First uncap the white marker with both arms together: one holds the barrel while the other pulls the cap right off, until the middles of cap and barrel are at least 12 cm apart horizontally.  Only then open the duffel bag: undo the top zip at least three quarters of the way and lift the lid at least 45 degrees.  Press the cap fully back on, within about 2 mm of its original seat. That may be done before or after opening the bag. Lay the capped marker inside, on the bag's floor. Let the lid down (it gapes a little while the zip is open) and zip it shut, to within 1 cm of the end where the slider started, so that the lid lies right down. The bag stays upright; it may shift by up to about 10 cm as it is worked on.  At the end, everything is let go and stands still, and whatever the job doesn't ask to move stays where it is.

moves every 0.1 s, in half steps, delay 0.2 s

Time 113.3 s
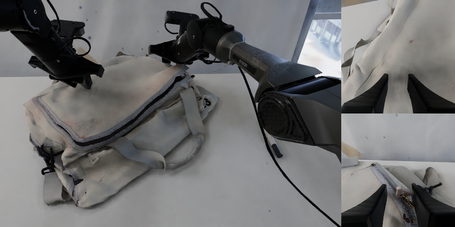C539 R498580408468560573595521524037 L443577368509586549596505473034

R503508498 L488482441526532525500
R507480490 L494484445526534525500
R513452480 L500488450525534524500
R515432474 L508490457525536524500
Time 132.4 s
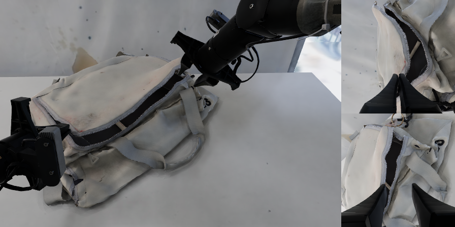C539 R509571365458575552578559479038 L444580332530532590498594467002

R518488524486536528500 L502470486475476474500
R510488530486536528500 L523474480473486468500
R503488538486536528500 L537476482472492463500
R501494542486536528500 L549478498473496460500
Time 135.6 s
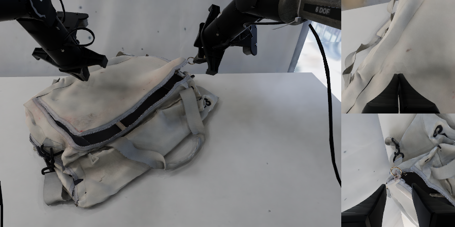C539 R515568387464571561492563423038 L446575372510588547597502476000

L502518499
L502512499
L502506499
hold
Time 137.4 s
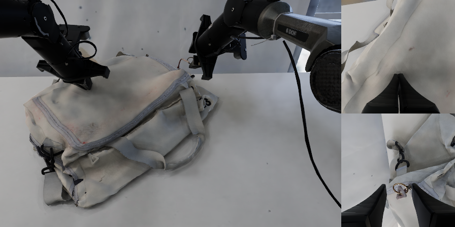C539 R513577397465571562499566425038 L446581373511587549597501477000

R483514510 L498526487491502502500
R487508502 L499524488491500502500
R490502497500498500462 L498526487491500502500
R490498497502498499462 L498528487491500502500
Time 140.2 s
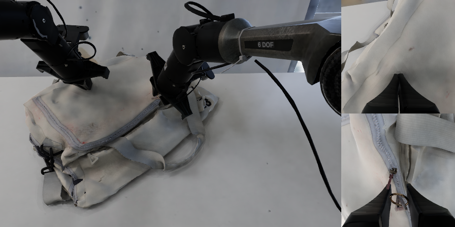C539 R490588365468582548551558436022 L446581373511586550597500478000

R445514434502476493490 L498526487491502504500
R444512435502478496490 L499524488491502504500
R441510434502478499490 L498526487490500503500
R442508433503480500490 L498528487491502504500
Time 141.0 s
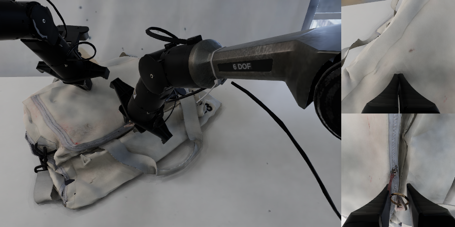C539 R475593348463584541568554451022 L446582372511586550597500478000

R434496432501480502490 L500514493492502503500
R437492432500480503490 L500504497492502503500
R454494449500486503490 L500490500492502503500
R470492467501490502490 L501474502494502502500
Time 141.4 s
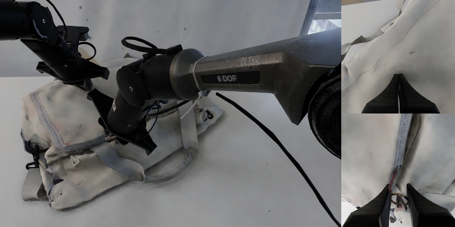C539 R466594339460584537573554458022 L446582372511586549597500478000

R484492482501494502517 L501480502
R489494488500496503517 L499488498
R491492492500498503513
R492492493
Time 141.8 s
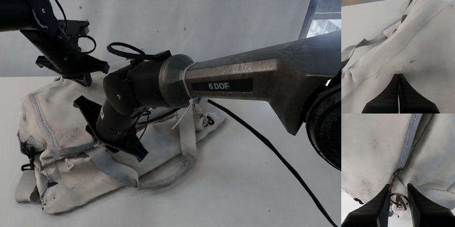C539 R462594335458584535575554461031 L446579373511587547597500477000

R494492495
R494494495
R510470487
R526446478
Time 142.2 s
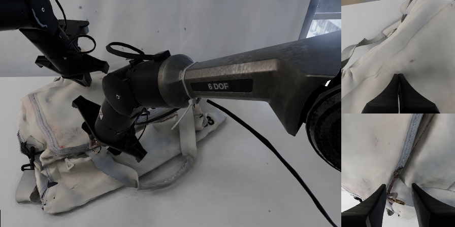C539 R462594334458583535575554461038 L446579372511588547597500477000

R529442476501498502500
R540450500504496499463 L498482497500502503538
R552462526506496495463 L497460492500502503538
R552474536505496494478 L497456490501502502527
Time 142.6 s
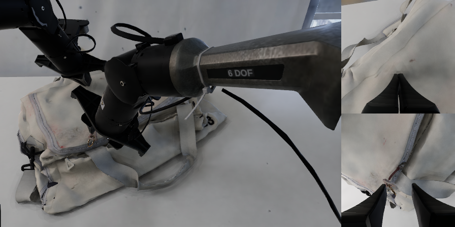C539 R464586332456582536574556463030 L446578372511588546597500477006

R555476546508496494500 L492466473504508505507
R551476554511496494500 L489476458506514505500
R551470564512496496500 L488486447508518507500
R536474545509496498500 L492490466506512505500
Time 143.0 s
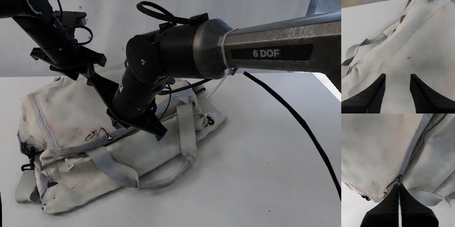C539 R472583339459583538577554466000 L446573369511588546597501475037

R535476546509496498500 L496494461508514504500
R540480553509496496500 L497498450509518506500
R545478564512496496500 L496504438510522507500
R532484576514494495500 L505504436513524508500
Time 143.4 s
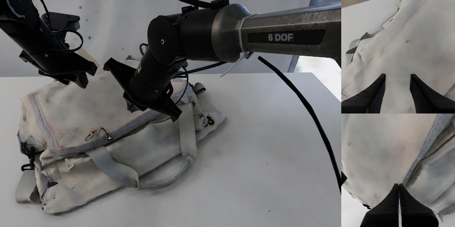C539 R478578348459581542579554471000 L443573361511588546594505466037

R514492582512494493500 L513502438513528508500
R502496573511494494500 L518500447512526506500
R487500570511494494500 L524500449512526506500
R477502572512494493500 L527502450512526506500
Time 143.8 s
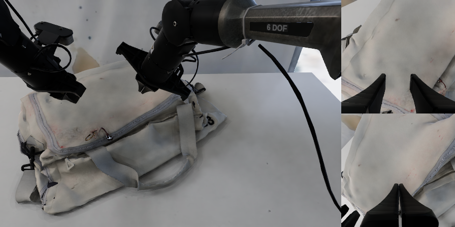C539 R482575361460579547581555477000 L442574351513587548588512455037

R470502577514494492500 L529504448513526508500
R472508576513494490500 L531504444513528508500
R478510567511494492500 L530502447513526508500
R482512556510496493500 L525502454510524507500
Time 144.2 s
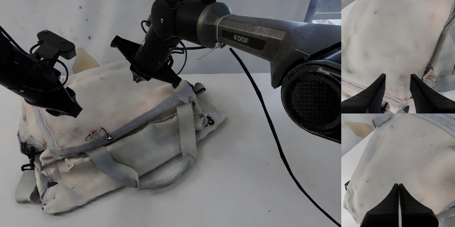C539 R477576373460576551582554483000 L446576342517585550580518443037

R490510540508496494500 L519500466509518506500
R498514524505498494500 L516500471509516506500
R502516513 L515500474509516506500
R503518510 L514500475508516504500
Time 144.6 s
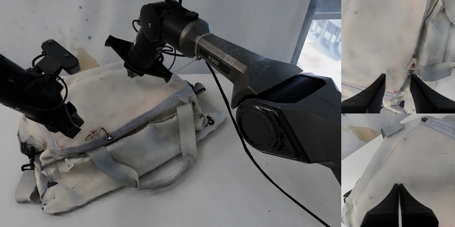C539 R473578382461575554584553488000 L449576334520584551572522435037

R502516509 L512500479508514504500
R502512509 L510500480508512504500
R500508510 L511500482507510502500
R498506511 L510498483505508504500
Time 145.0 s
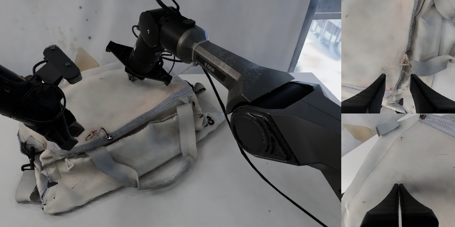C539 R473582383463576553585551487000 L451577330522583551566526430037

R498508511506498501500 L510500483505510504500
R500504510506498501500 L508498487504508502500
R502504509 L504500492504504499500
R504506505 L505498496
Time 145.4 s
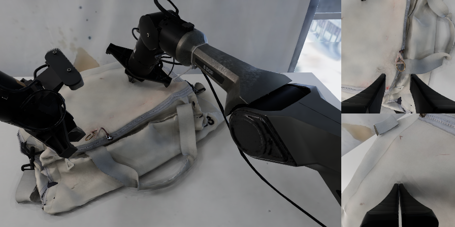C539 R473583383462575554585551488000 L452577328522583552563528427037

R504506505 L505498496
R504506505 L506498498
R504506505 L504498499
R504506505 L503498498
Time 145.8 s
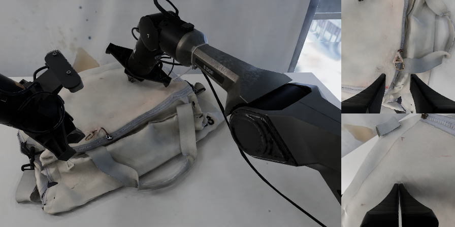C539 R472583384462575554585551489000 L452577327523582552562529427037

R504506505 L503498498
R504506505 L503498498
R504506505 L503498498
R502504503 L503498498
R502504503 L504498499
R504504502 L504498499
R504504502
R503506500
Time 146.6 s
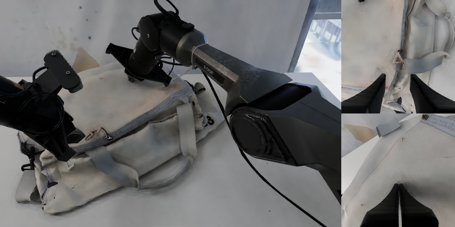C539 R472582384462575554585551490000 L452577327523582553562530427037

R503506500
R503506500
R501500482498500497500 L512524516497490492500
R500496463495500496500 L521546532493480488500
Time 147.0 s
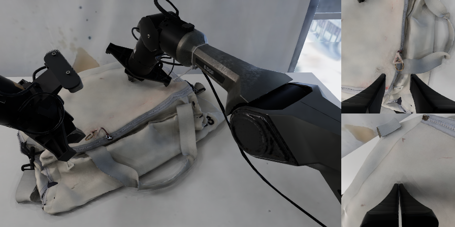C539 R472582384461574555585552490000 L452577327523582553562530427037

R498496464495500496500 L519544528493482488500
R492500456487496492500 L516544528494484489500
R488504447480492487500 L516544531496488491500
R489508456483492488500 L516548531495490494500
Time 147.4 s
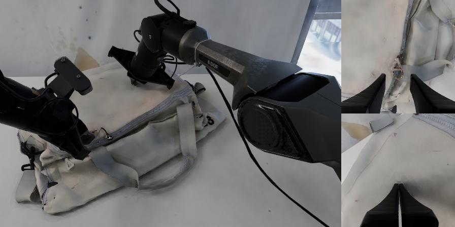C539 R474584381464577553586549488000 L455582330524581553568525431037

R490516470490494493500 L514546529498494497500
R491520482496496498500 L508526521
R494522485 L506510515
R496522485 L504502509500498497463
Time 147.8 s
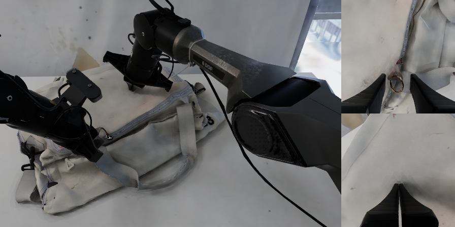C539 R473585376467582546589543487000 L457589334524582552571522433037

R496524485 L503502508499498498463
R496526485 L502502506499498498478
R498528484493498498500 L502502506500498500479
R496526485493498498500 L500502507500500500479
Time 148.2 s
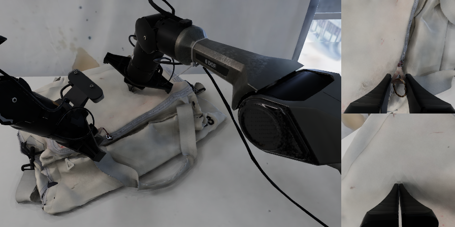C539 R473585376465581548589545489000 L457590335524582553572521434022

R496522485492498496500 L500502507500500500479
R496524485492498496500 L482508486498496501490
R498528484492500496500 L463514468496492498490
R496524485492500496500 L444512459496486495490
